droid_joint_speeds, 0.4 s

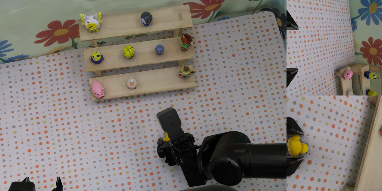R joints -33 -37 94 -100 -87 11 -55, 313 -68 23, 43 11 -89, 27 -96 1, 38. L joints 14 84 -64 -132 59 -15 46, 242 266 161, 70 -12 -70, -17 -98 0, 68. Camera 155 35 1196, 24 -4 -97, -17 -99 0

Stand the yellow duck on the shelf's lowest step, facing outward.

[-0.43, -0.07, 0.27, -0.21, 0.38, 0.66, 0.64, 0.75, 0.00, 0.00, 0.00, 0.00, 0.00, 0.00, 0.00, 0.36]
